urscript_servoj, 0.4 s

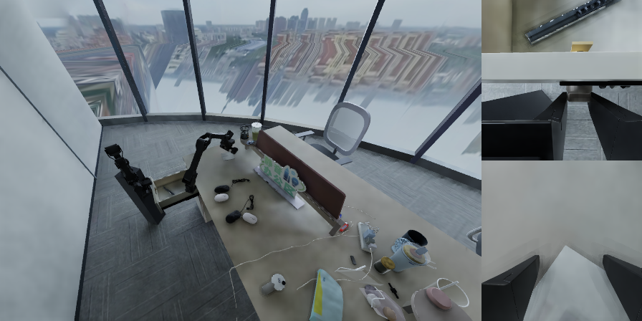R joints -14 133 102 -36 3 7, 515 -443 15, 35 -14 -92, -36 -93 1, 64. L joints -118 126 24 16 -23 -75, -34 102 -142, 31 -24 -92, -66 -75 -3, 18. Camera -640 -915 991, 72 23 -66, 31 -95 0
servoj([-0.2360, 2.3265, 1.7788, -0.6320, 0.0521, 0.1193]) # right
rq_move(64) # right
servoj([-2.0530, 2.1904, 0.4147, 0.2819, -0.4038, -1.3075]) # left
rq_move(202) # left

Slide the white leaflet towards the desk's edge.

servoj([-0.1826, 2.2368, 1.6517, -0.7010, 0.1330, 0.4202]) # right
rq_move(218) # left
